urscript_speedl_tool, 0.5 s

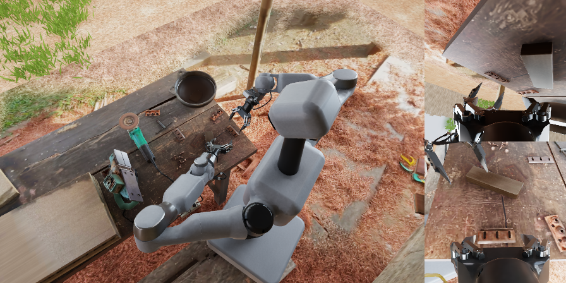R 129 1189 806, -46 83 -33, -59 0 81, 88. L 65 1142 691, 35 46 82, -93 24 27, 87. Camera 1228, 0 86 51, 100 -1 0

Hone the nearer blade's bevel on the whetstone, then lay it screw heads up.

speedl(in_tool([0.000, -0.001, 0.003, 0.00, 0.00, 0.00]), a=5) # right
rq_move(0) # right
speedl(in_tool([0.003, 0.001, -0.001, 0.00, 0.01, -1.72]), a=5) # left
rq_move(0) # left
